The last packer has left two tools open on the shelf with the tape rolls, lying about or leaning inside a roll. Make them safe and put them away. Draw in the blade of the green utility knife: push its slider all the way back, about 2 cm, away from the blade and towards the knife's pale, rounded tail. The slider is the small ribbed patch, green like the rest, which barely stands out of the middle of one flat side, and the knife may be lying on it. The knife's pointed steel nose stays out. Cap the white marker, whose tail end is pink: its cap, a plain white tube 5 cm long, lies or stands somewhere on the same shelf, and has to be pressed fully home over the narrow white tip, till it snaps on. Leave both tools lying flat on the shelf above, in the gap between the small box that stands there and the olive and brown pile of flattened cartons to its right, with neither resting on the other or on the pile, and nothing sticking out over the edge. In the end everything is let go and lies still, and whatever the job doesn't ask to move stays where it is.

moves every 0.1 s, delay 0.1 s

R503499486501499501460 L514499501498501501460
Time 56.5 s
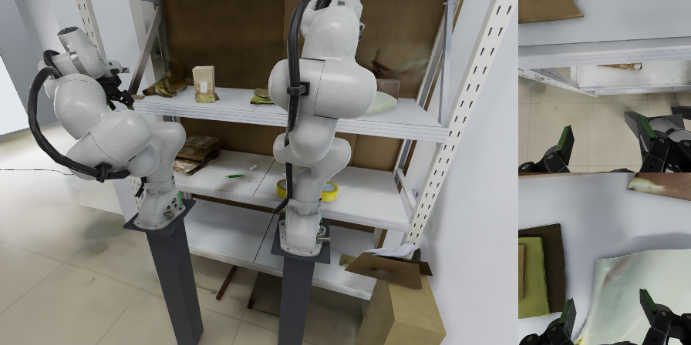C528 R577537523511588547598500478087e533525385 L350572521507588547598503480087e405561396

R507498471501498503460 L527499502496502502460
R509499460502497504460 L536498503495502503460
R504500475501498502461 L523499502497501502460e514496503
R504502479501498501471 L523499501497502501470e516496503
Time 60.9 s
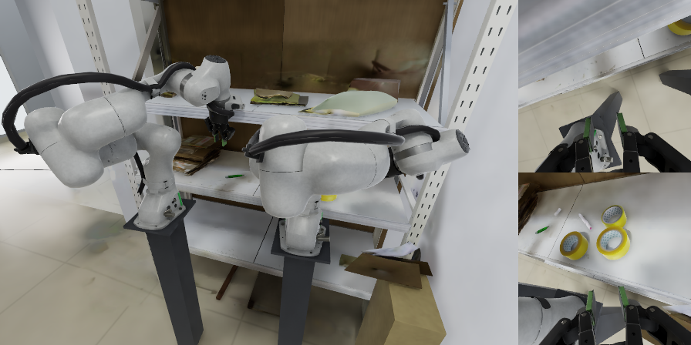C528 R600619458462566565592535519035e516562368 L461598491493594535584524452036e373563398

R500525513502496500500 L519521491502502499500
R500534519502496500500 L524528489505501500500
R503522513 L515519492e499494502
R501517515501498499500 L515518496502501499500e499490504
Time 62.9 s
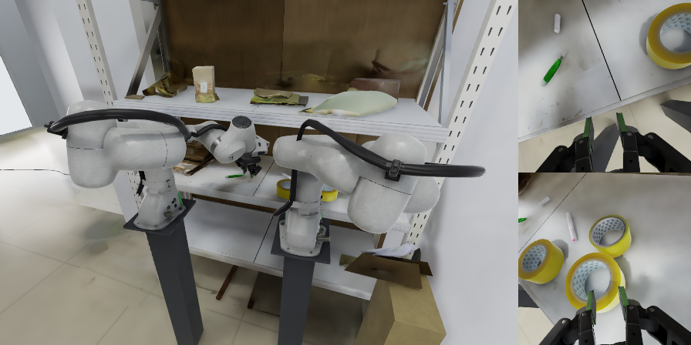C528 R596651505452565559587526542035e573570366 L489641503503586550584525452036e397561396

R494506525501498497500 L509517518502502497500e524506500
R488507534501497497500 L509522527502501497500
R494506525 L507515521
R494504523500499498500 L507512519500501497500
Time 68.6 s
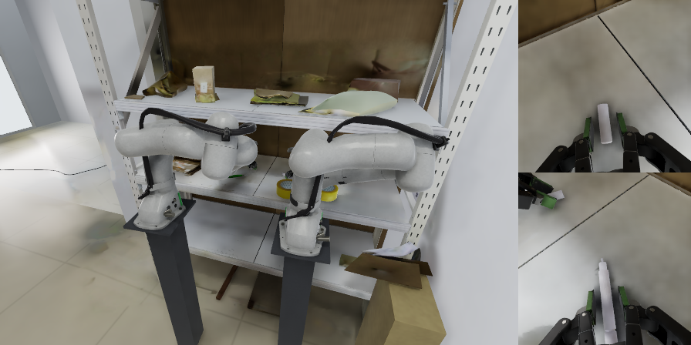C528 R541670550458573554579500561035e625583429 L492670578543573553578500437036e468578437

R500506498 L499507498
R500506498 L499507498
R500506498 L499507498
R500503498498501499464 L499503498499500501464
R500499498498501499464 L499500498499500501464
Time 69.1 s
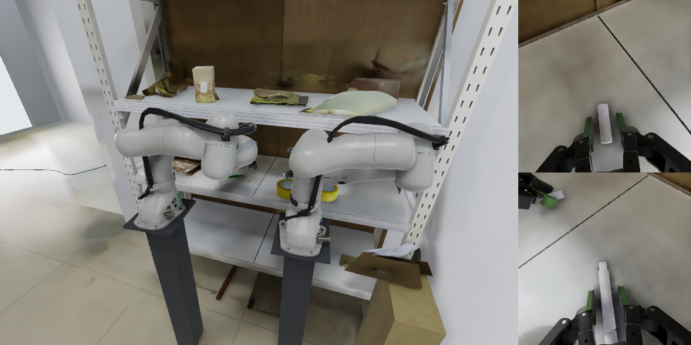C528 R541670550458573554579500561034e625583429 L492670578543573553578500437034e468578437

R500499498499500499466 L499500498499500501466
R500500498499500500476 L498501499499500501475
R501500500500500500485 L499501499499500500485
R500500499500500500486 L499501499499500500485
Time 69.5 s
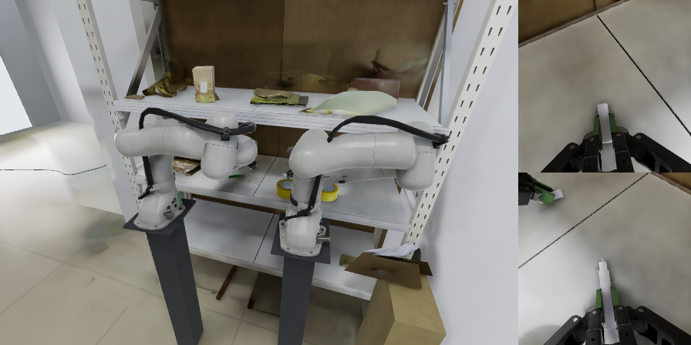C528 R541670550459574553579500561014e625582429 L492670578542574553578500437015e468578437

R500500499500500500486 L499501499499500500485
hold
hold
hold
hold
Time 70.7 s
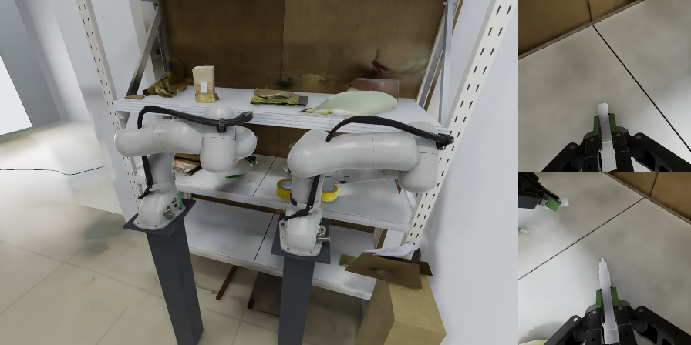C528 R542661548456567560575490566014e624579423 L494662575546575547572499431015e467571436

R503491492512490492490 L513490488502513499490
R504490492512489491490 L514488488501513498490
R504490492512490491490 L514489487501513498490
R503491492512490491490 L513489487501513498490
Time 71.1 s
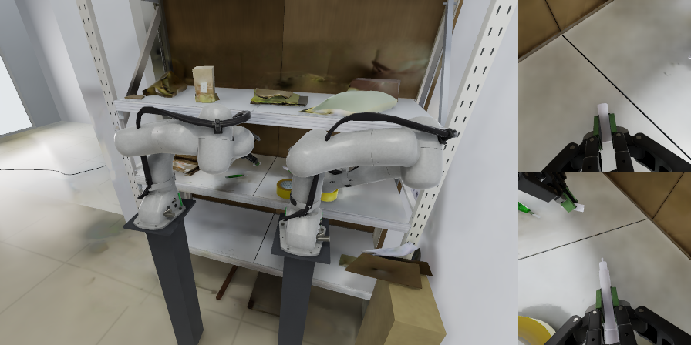C528 R543657545455561565561468572014e623575421 L499660569556574538557499418015e465571433

R502491492512490491490 L512489486502513498490
R502491493511490490490 L512490486502513497490
R502490494511490490490 L512490485501513497490
R501489495511489490490 L512490486502513497490
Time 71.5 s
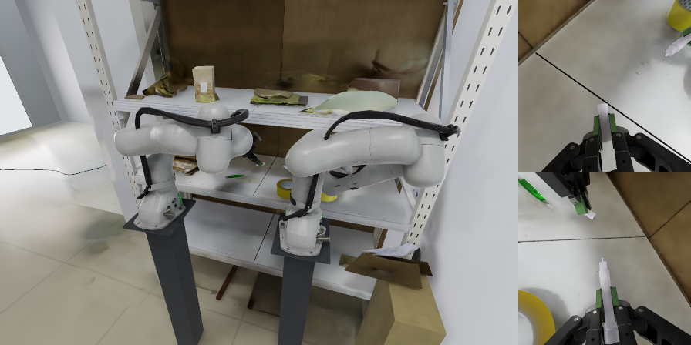C528 R544653543453556568544447573014e622572419 L504657562564572527540499408015e464570432

R501489496511489490490 L512489485502513497490
R501490497511490490490e498497496 L511490484502512497490
R499490498511490490490e498500494 L511489484502513496490
R498490497512490490490 L510489483503513496490
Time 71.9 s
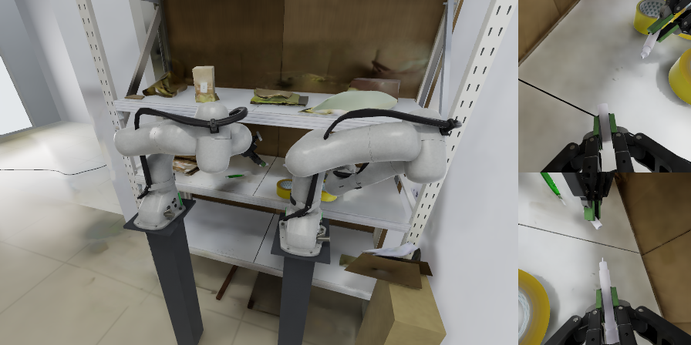C528 R544649541451552570523430568014e621569418 L508654555571568515521500402015e464569432

R498490498512490490490 L510489483503513496490
R498491500510491490490 L509490485503511496490
R498493501508493492490 L508491487502509496490
R497495500506494494490 L506492491502507497490
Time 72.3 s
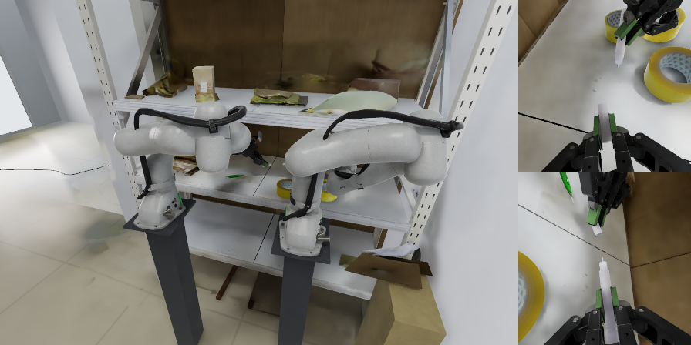C528 R543645541449548571504418558014e621569417 L512651548576565505505502400015e464569432

R499497499504496497490 L504493495502504498490
R500497501503497497490e499502497 L504494496502503498490
R499497501504497496490e499503497 L504494495502504498490
R497498499504497497490 L504493494502505498490
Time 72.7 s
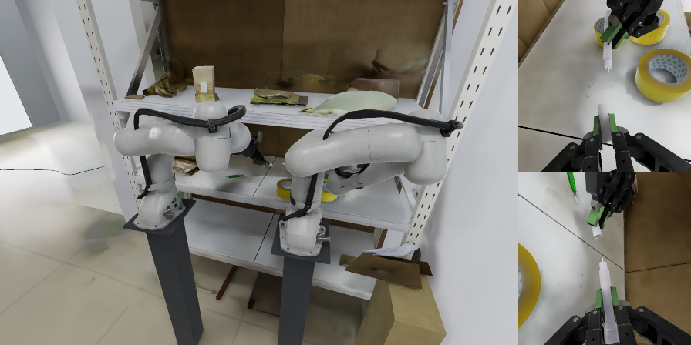C528 R543644541448547571496415553014e621569417 L513650545578563501498504400015e463568431

R499497499504497497490 L504494496502504498490
R500496501503497497490 L504495495501504498490
R498497501503496497490 L504495496501504498490
R499499500502497498490 L502495499
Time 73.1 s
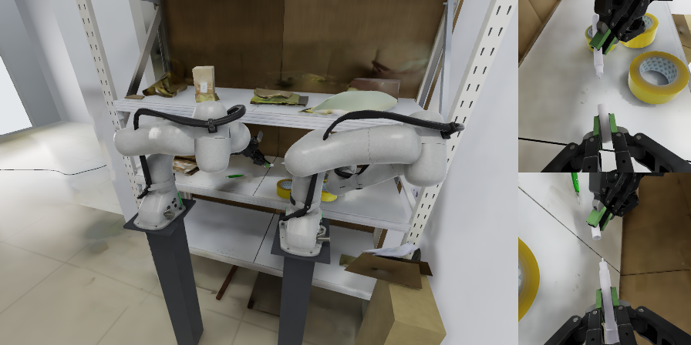C528 R542643541447545572490413548014e621570416 L514649543579561497492505400015e463568431

Re500501499 L501496502
Re499501497 L502497501
R498500498 L502497501
L502497501
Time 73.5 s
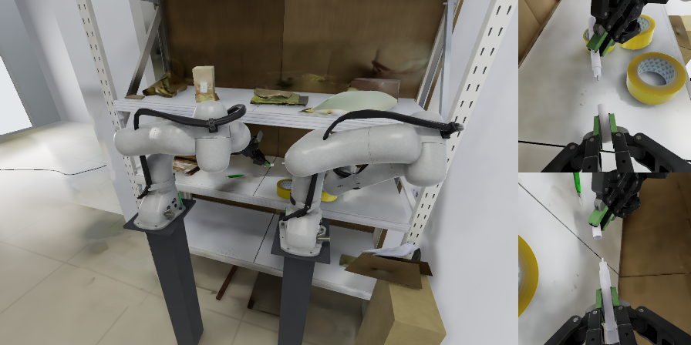C528 R542642541446545571489412547014e621570416 L514648543579561496492505400015e464568432

L501499501
hold
hold
hold
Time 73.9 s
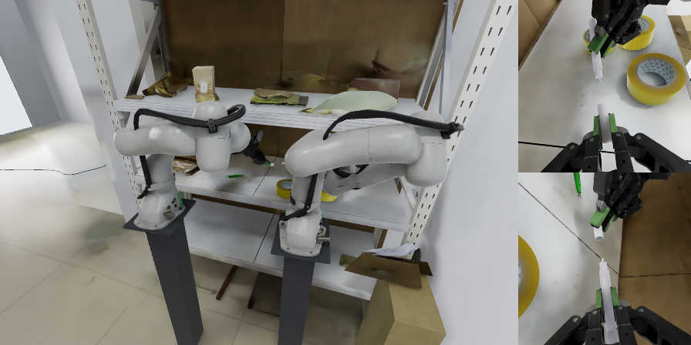C528 R542642541446545571489412547014e621570416 L514648543579561496491506401015e464568431

hold
hold
hold
hold
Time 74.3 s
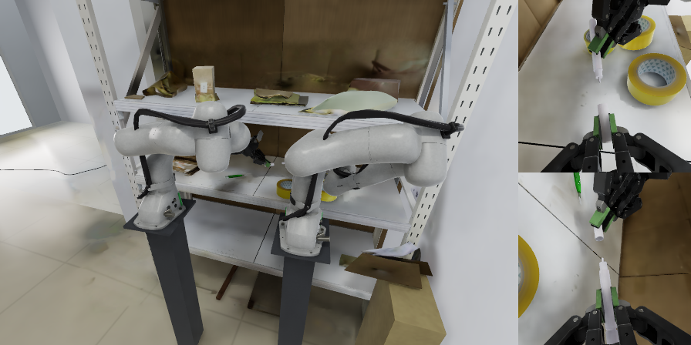C528 R542642541446545571489412547014e621570416 L514648543579561497492506401015e464569431

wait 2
R498501499500501499490
R495501498500503499490
R494501499
R494500501
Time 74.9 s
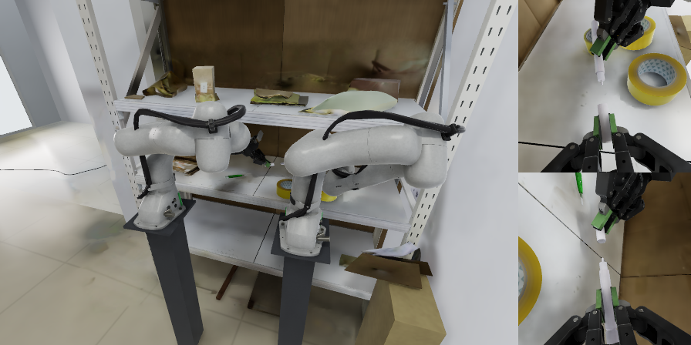C528 R540643540448546572489413547014e621572414 L514648543579561497492506401015e464569431

R495502502
R493502503
R492501503
R492501502
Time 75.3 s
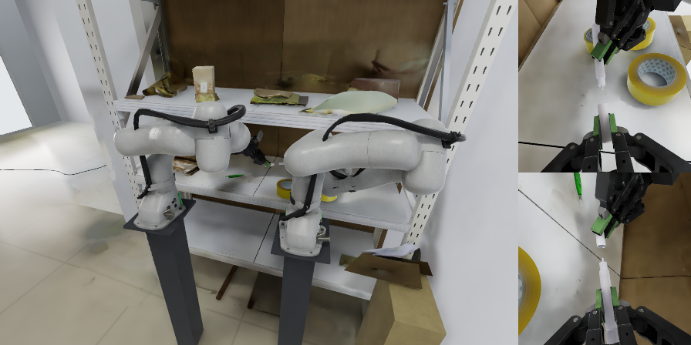C528 R538643541448546572489413547014e620576413 L514648543579561497492506401015e463569431

R494501501
R494501501
R494501501
R493501501
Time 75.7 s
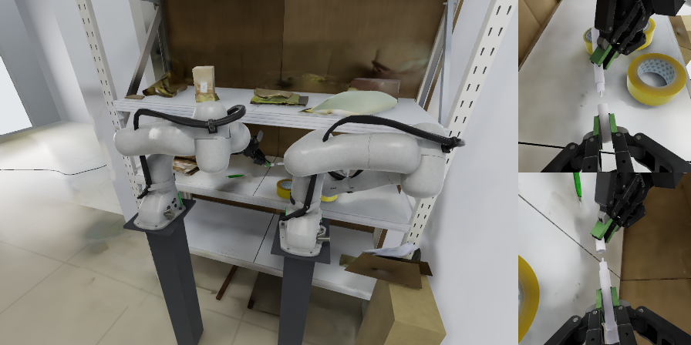C528 R536644541448546572489413547014e621579412 L515648543579561497492506401015e463569431

R493501501e499514495
R493501501e498514495
R494501501
R498501500
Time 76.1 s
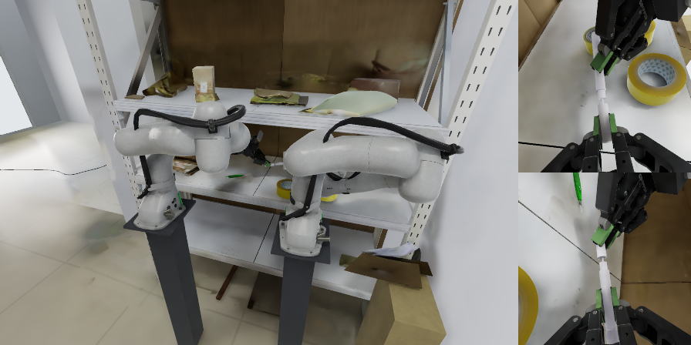C528 R533644541448546572489413547014e621582412 L515648543579561497492506401015e463569431

hold
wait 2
R497501500 L502499500
R495501501 L505499500
R493501501 L507498500
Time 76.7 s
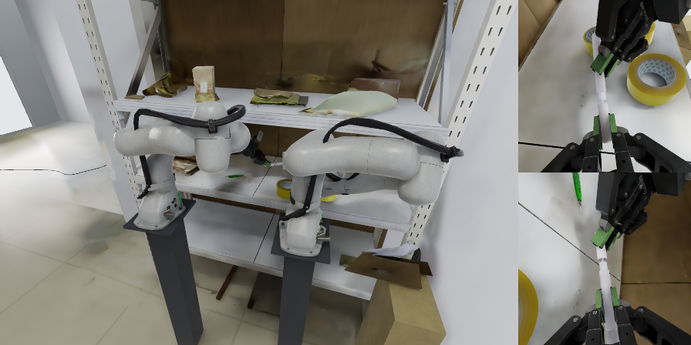C528 R532644541448545573489412547014e620584411 L515648543579561497492506401015e463569431

R493502501 L507498499
R495502501 L505499500
R495501500 L504499499
R495501500 L506498499
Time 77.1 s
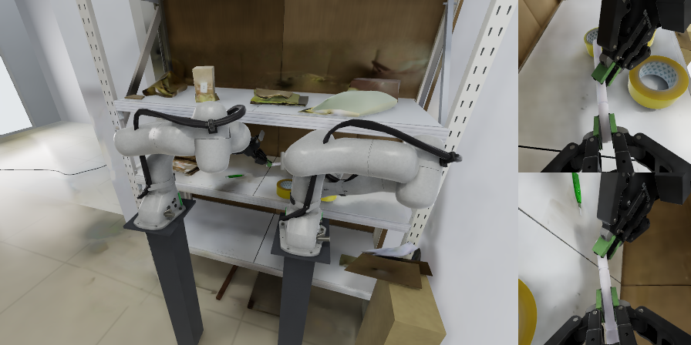C528 R531645542449545573489412547014e620587411 L516648543579561497492506401015e463569431

R494501500 L508498498
R492501500 L509497498
R491501500 L509497498
R490501499 L510496497
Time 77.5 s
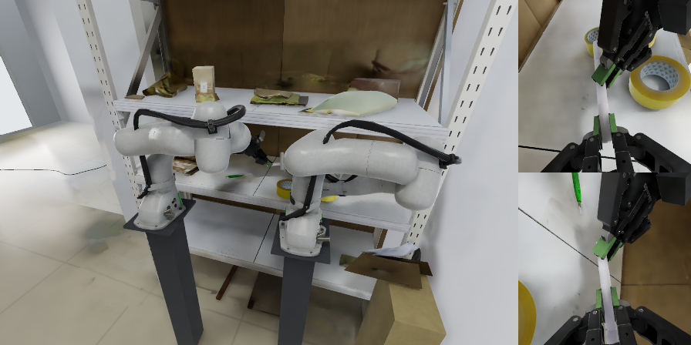C528 R531645542449546573489412547014e620588411 L517648543579561497492506400015e463569431

R489501499 L512496496
R487500498 L514495495
R486500498 L515495495
R484500498 L516494494
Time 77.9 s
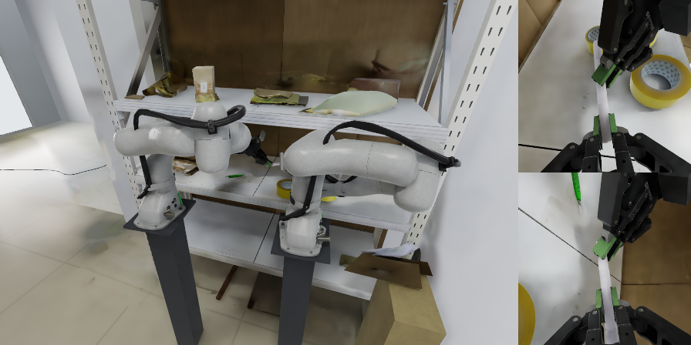C528 R531646543450546574489412547014e620589410 L517648544578562498493506400015e463569431

R483500498 L518493494
R500500500500500500490 L500500500500500500490
R500500500 L500500500
hold
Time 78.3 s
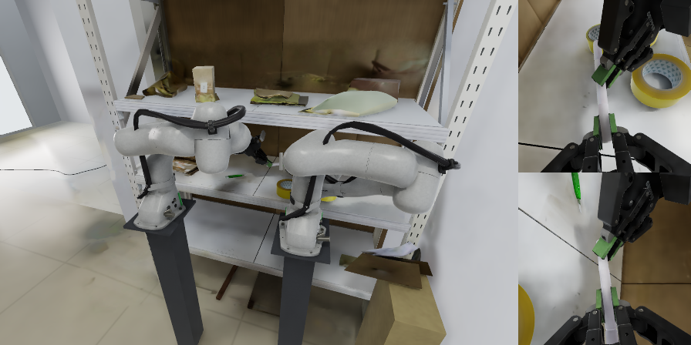C528 R531646543451546574489412547014e620590410 L517648544578562498493506400015e463569431

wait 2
R501500500 L499500500
R502500500 L498500500
L498500500
L498501500
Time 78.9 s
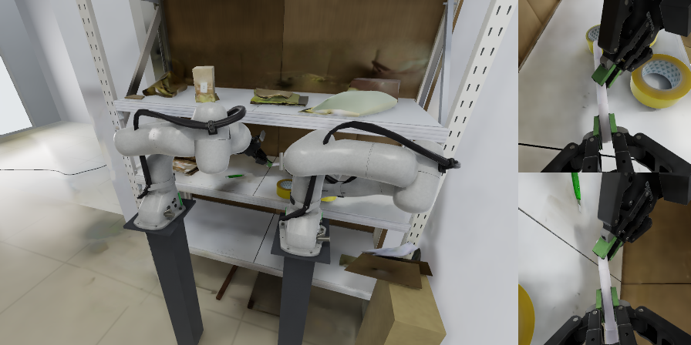C528 R531646543450546574489412547014e620590410 L517648544578562498493506400015e463569431

L498501501
L498501501
L498501501
L498501501
L498501501
L498501501
L498501501500500501527
L498501501500500501528
L498501501500500501527
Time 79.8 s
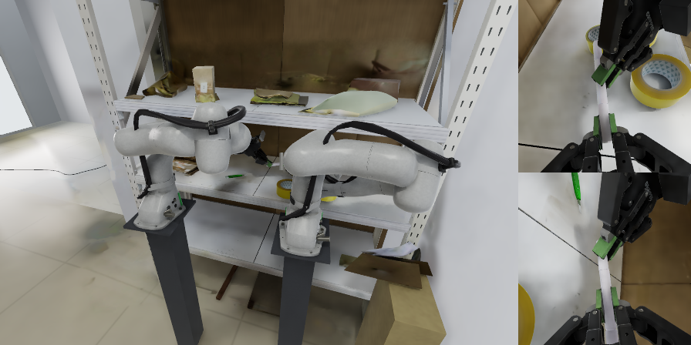C528 R531646543451546574489413547014e620590410 L516648545578562499493506400023e463569431

L501500497500500500519
L501500497500500500510
hold
hold
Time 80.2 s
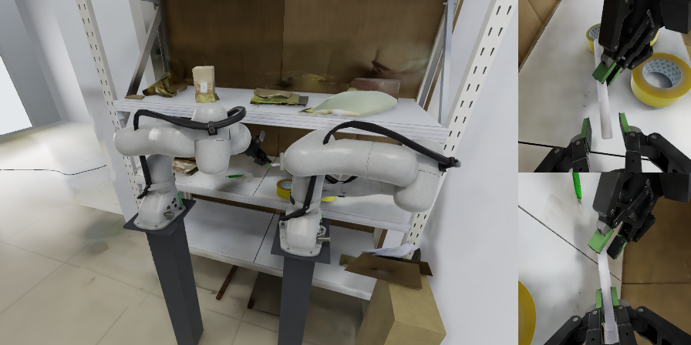C528 R531646543451546574489412547014e620588410 L516648544578563499493506400042e463570431

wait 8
R512497498 L486503502
R524495496 L471506504
R535498500495506501490 L471511505498499501500
R535503507490512503490 L483515506496497502500
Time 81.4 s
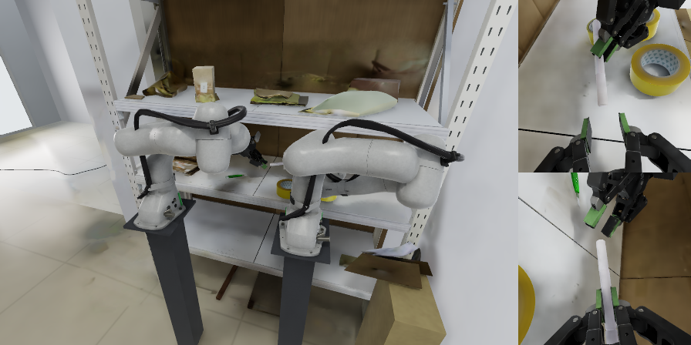C528 R540645543453548574492414550014e619584409 L507651545578563499495505400042e464570433

R518502508494508502490 L497512503497498502500
R518502507494508503490 L494511505497498503500
R527505509491512505490 L489513506497497503500
R522502507494508502490 L491511506498497502500
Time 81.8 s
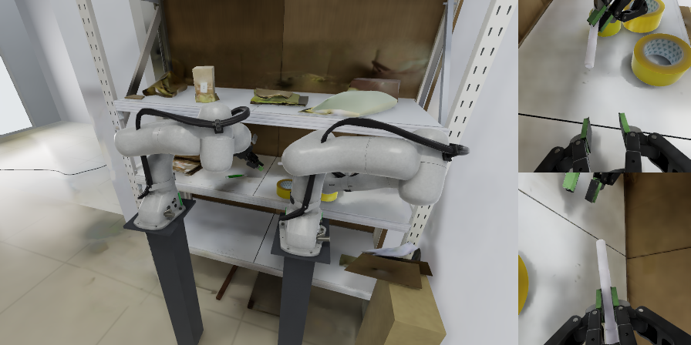C528 R551647547463555575506421561014e618580406 L503656547576565499499500400042e466570436

R519502506495507503490 L491510506497497502500
R526506507491511505490 L488511505496496502500
R523503507494509503490 L489510505497497502500
R519501505495508504490 L489508505497497501500
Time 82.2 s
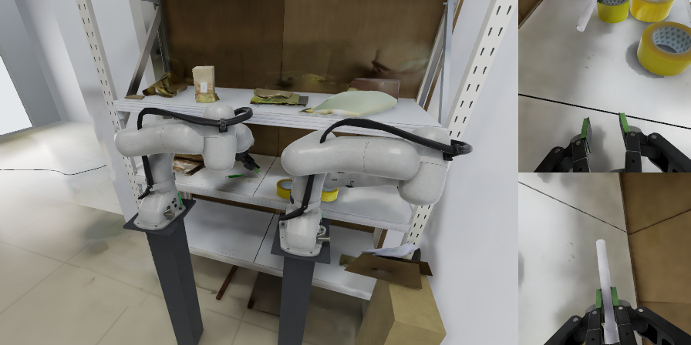C528 R560647550470560574517427566014e617578405 L499660550574567500504496400042e468571439

R526505505493511507490e500491502 L488507505496496502500
R526503506495508504490e500491502 L488507504497497502500
R522501504496506505490 L488502504498497501500
R527503502495509508490 L486500504498496501500
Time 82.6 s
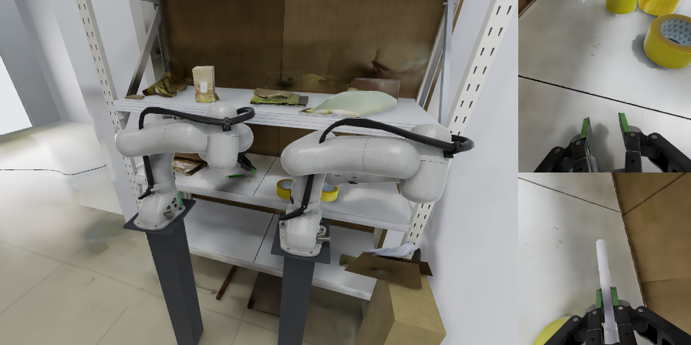C528 R568649551474563573532435568014e617576404 L495662552573568501509492401042e470571442

R531503503496509506490 L485500504498497502500
R527502498497506507490 L487500502499498502500
R528504496497506509490 L487499502499498501500
R535504495498506508490e498477504 L484500502500497501500
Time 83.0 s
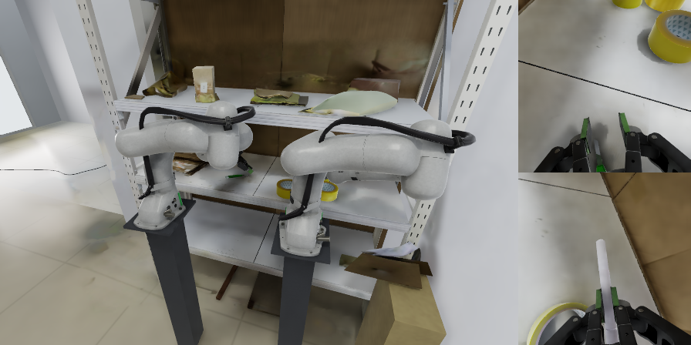C528 R582651551475564572548443567014e616571404 L488663553572570504514491401042e470571443

R530504490499505506490 L485499501500498501500
R526505485500503505490 L486499500501498501500
R532505481500504504490 L485499500501498501500
R518501488500502503490 L491499499e499494500
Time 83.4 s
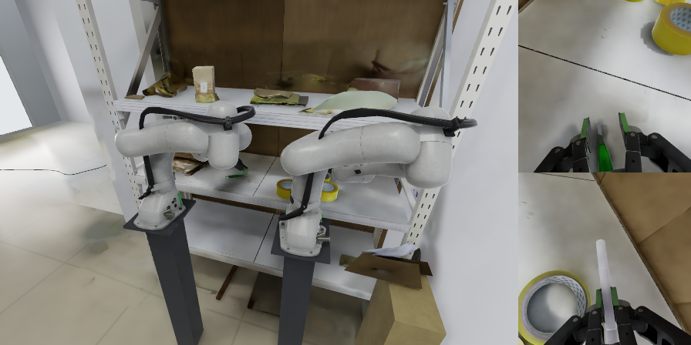C528 R596653546476563573557448564014e613565402 L482663553570571507517492402042e470570443

R510500483e483515466 L491499499501499501500e499493501
R512501474502499501490 L488499500
R520501465 L483499499501499502500
R510499477 L491499499
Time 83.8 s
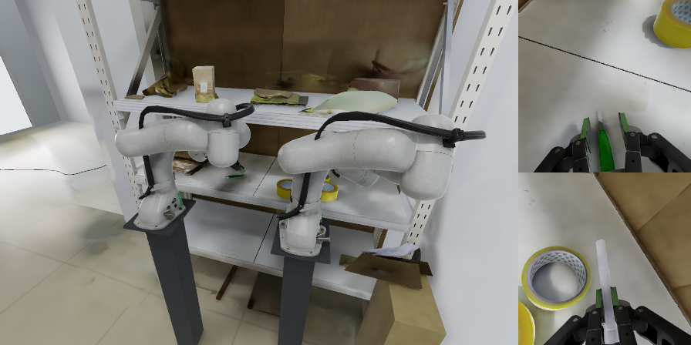C528 R601653536475562575558448563014e606569390 L477662553569571509519494402042e470569443

R506497481501497500490 L492500499
R507498479501496500490 L489500498501499501500
R512497465503497501490 L483500498
R507497471 L490499498
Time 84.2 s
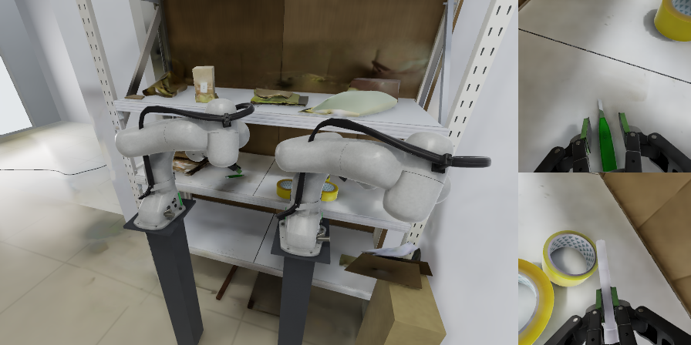C528 R605653526472560574556447564014e593575377 L472663553568572511520495402042e470568443

R502494476502497500490 L492499498500499501500e499494500
R503495477501495499490 L489499499501499502500e499493500
R508493467502496499490 L485499497
R505495473 L490499498
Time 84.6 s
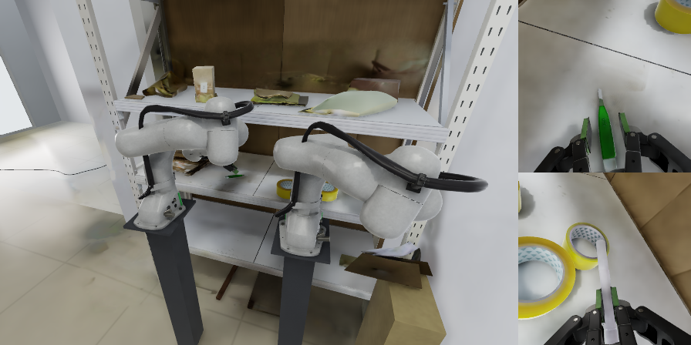C528 R607651515468559575552445565014e578579367 L468662552567573512521497402042e469567443

R499492476502497500490 L491500498501499501500
R499490476502495499490 L488500498
R503487467502495499490 L485500496502499501500
R501492474e471492494 L491499497e499493501
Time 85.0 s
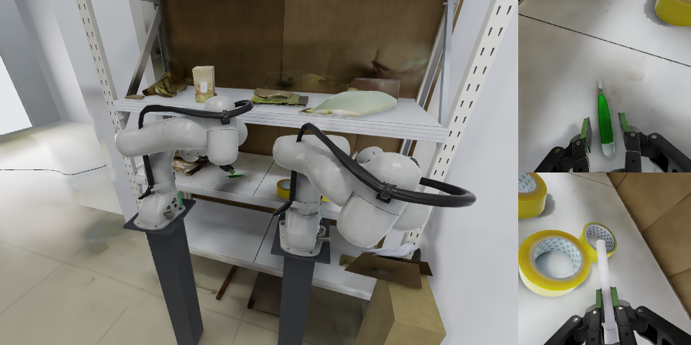C528 R607647503465557575548442566014e564579362 L463662551566574514522498403042e469566443

R497489478501498500490e474490496 L492499498501500501500e498491501
R497487478501496499490 L490498497
R498483468501495498490 L486498497501499501500
R498489475 L491498497
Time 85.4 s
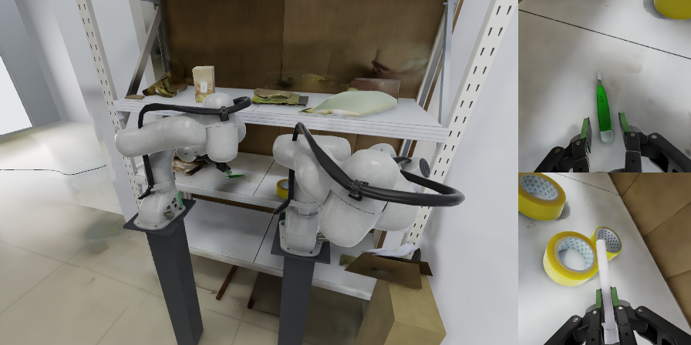C528 R606641493462556574543440567014e551577361 L458662550565574515523500403042e469564443

R496487479501498499490 L498499499
R495484479501496499490e481490502 Le498492501
R496479470500495499490e474486503 Le499490503
R497487477500497499490
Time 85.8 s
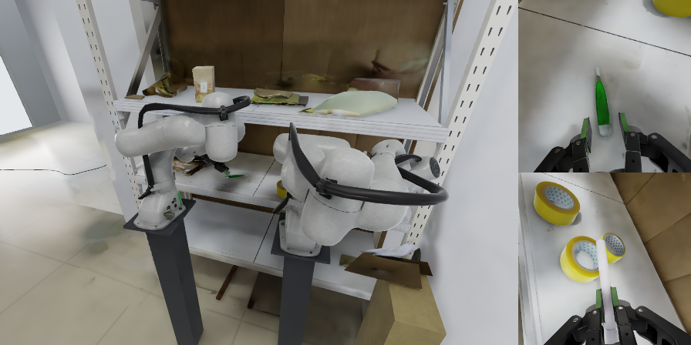C528 R604635483460555573539438568014e540576361 L458662549565574516523500403042e468563443

R495486482500497498490
R494482482500496498490
R493475473500496498490
R495484480e482489505 Le498491503
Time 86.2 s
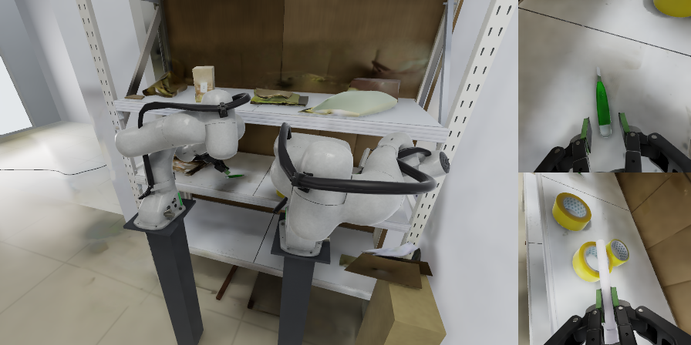C528 R601627474457557570533437571014e532573362 L458662549565574516523501403042e468561444

R494484485500497499490e487488505 Le498489504
R493479485499495498490
R492471478498494498490
R495481483500497499490
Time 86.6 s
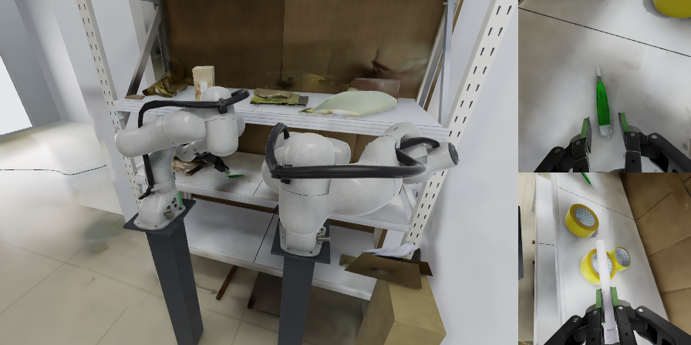C528 R598619467455558567527437573014e525570364 L458662549565574516523500403042e468560445

R493481488500497499490e488491505
R491476490499496498490e491489505 Le498490503
R489468485497495497490 Le497488504
R493480488499497498490
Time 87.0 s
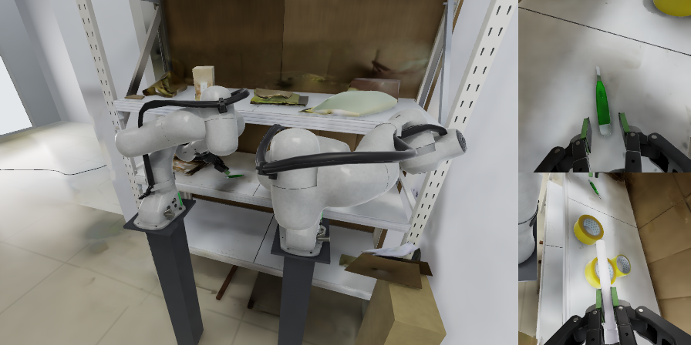C528 R594609462452561563520437575014e520568365 L458662549565574516523500403042e468559446

R492480493499497499490
R490474495499495498490e497493503
R487465493497494497490e495488505
R493478494498497498490 Le498491503
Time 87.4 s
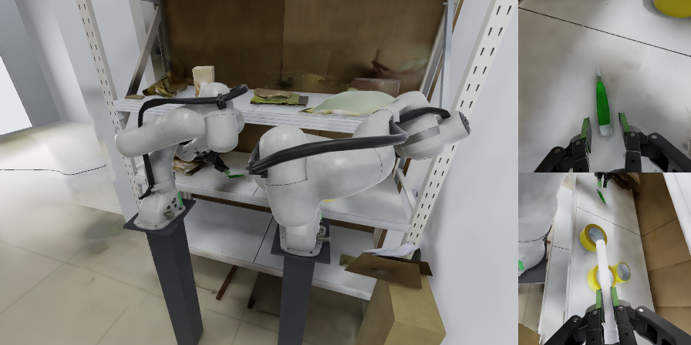C528 R589599459450564559513438577014e517567367 L458662549565574516523500403042e468556447

R491480499498497498490 Le497489504
R488475503498495498490
R484466504496494497490e503487503
R492477503498496498490e501484504
